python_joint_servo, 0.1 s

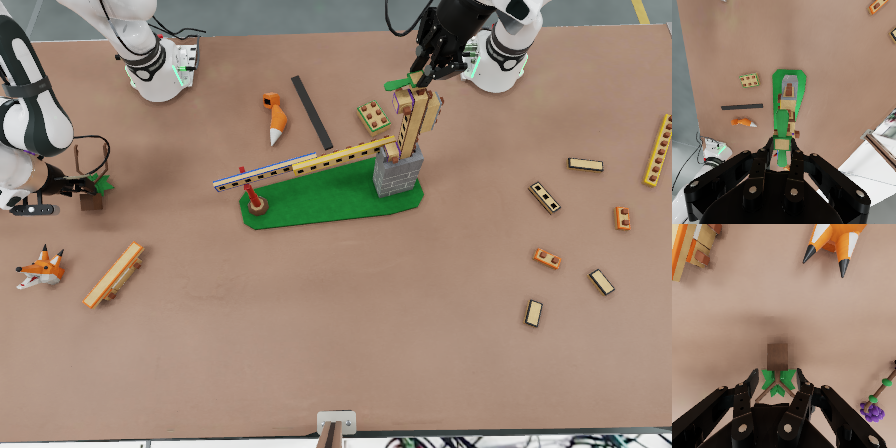R joints -15 7 -3 -141 -3 137 -17, 401 -668 75, -20 1 -98, 3 -100 -1, 62. L joints 26 -38 -47 -118 -44 97 -118, 365 183 455, 6 -32 -95, 96 27 -3, 30. Camera 867 30 1046, -34 -1 -94, 2 100 -2
right.servo_j([-0.267, 0.129, -0.047, -2.459, -0.052, 2.390, -0.293])
right.gripper.move(0.062)
left.servo_j([0.456, -0.667, -0.812, -2.057, -0.761, 1.694, -2.059])
left.gripper.move(0.030)

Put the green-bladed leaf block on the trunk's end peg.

right.servo_j([-0.266, 0.121, -0.046, -2.464, -0.052, 2.389, -0.292])
left.servo_j([0.448, -0.682, -0.799, -2.085, -0.765, 1.713, -2.029])
left.gripper.move(0.000)
